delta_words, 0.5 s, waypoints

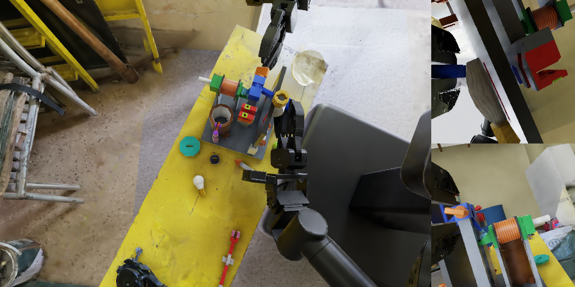R 125 713 353, -39 2 -92, 27 96 -10, 25. L 188 753 250, 2 -14 99, 40 -91 -14, 18. Camera 913, 0 98 20, 100 0 0

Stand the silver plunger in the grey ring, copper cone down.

R right 94 up 47 away 66 tipaway 15 cw 19 tipleft 24 open 1 L left 12 down 44 near 101 tipnear 21 tipleft 11 open 14
